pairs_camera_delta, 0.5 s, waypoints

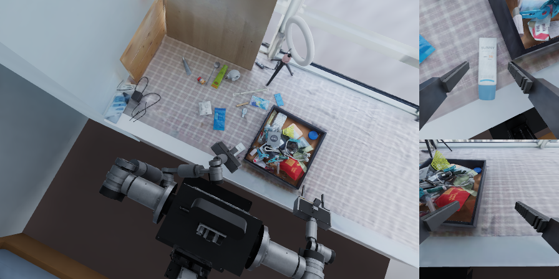R 508 258 1246, 34 -56 75, 90 43 -9, 92. L 129 72 1360, 35 -8 93, 63 76 -17, 64. Camera 1408, 0 -20 -98

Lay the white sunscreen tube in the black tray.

L: position x=-5 y=+8 z=+43 rotation rx=-0.1 ry=-0.5 rz=+0.8 grip=-3
